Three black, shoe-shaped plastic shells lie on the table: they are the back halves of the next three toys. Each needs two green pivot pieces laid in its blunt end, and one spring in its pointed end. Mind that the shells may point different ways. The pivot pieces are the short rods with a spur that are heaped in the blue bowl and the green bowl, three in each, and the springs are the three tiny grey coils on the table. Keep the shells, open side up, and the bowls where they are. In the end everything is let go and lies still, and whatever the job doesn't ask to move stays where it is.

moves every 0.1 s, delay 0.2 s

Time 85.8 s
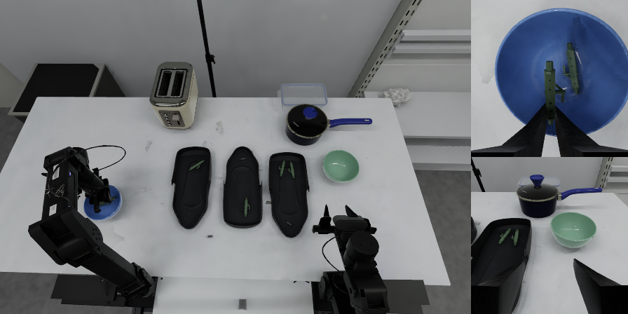C563 R572692303503542591600500497059 L384711314506599485468516593009

L555479535511503505492
L555483537513499503492
L554484539514497502492
L554485540515494499492
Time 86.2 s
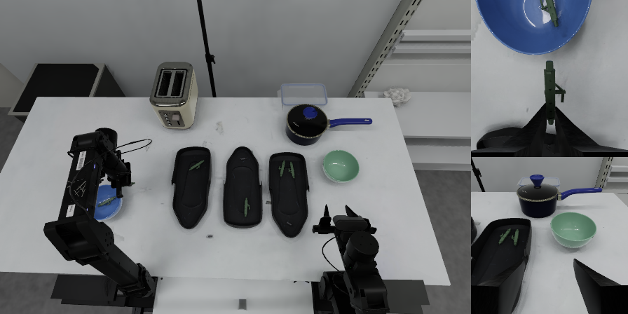C563 R572692303503542591600500497059 L405702327500600495476505597009

L555486540515493498492
L555487540514493496492
L556488541513493495492
L553501539512492494492
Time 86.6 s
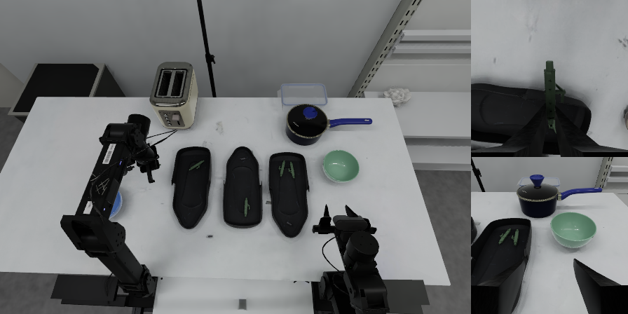C563 R572692303503542591600500497059 L427697342501599513472488595009

L551513537511493493492
L538533531508493494492
L528547525507494495492
L513549515505496497492
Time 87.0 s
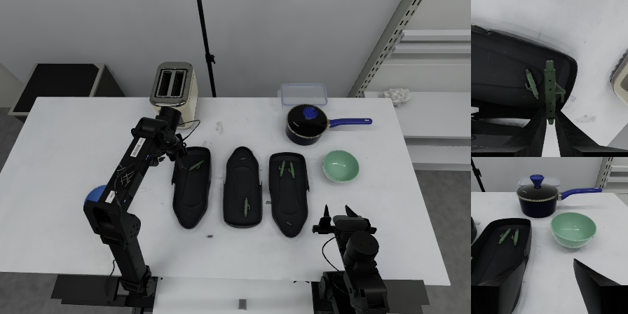C563 R572692303503542591600500497059 L448701355508596525465479591009

L505543510504498499492
L501527508504499499492
L500518506503499500492
L500507504
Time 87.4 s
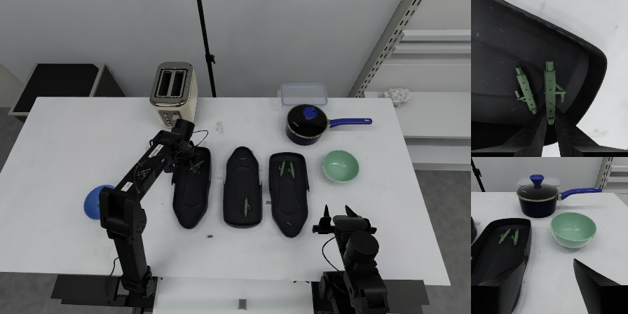C563 R572692303503542591600500497059 L453720359510595528460478589009

L499501503
L499499503
L498499502
L498499502
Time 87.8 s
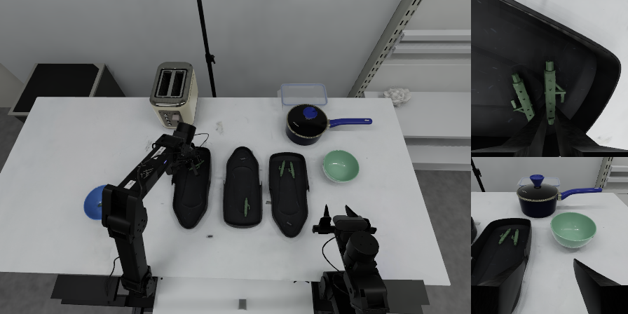C563 R572692303503542591600500497059 L454723359510595530460477588009

L498499502
L498499502
L498499501
hold
hold
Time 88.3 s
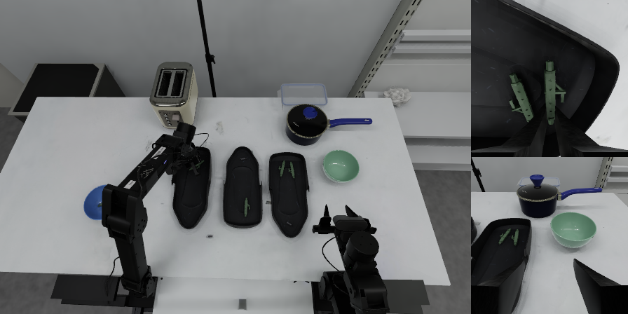C563 R572692303503542591600500497059 L454723360510595530460476588009

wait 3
L500499500500501500514
L500499500500501500514
L500499500500500500511
L501498500
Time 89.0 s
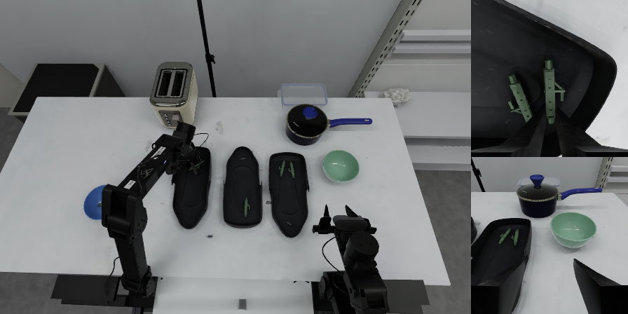C563 R572692303503542591600500497059 L453723360509595530460476588016

L498487491
L495476482
L486464469
L478461461499501501500
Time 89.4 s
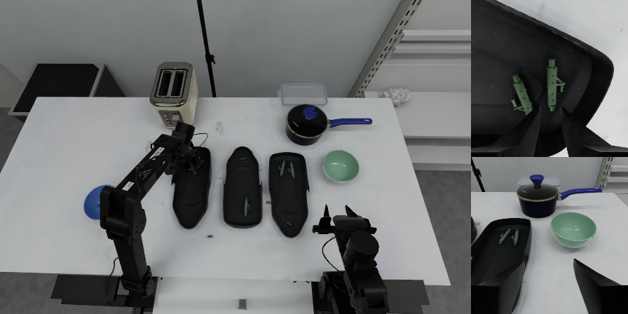C563 R572692303503542591600500497059 L453720358509595531460475588022

L460469458497501504500
L446480460496501505500
L435493462494501506500
L434497465495502507500
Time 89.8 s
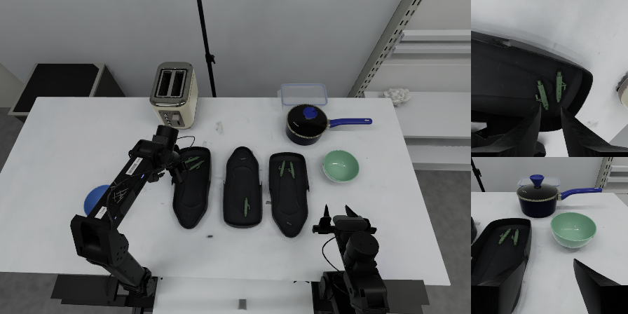C563 R572692303503542591600500497059 L441705345507595531460474588022

L434500467494502506500
L434501468494501506500
L434501469493500504505
L434501469493499503505
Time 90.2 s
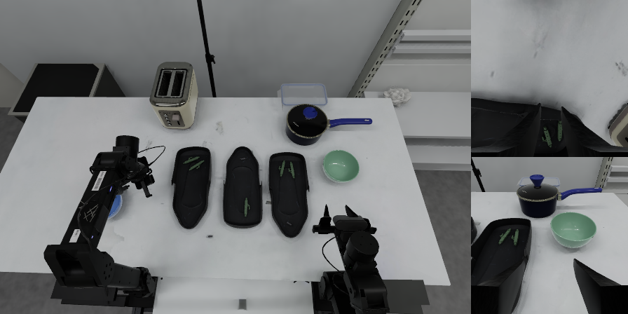C563 R572692303503542591600500497059 L414703332499597525460476589022

L435503469494496502500
L436504470495494502500
L450508477496494501500
L464512484497496500500
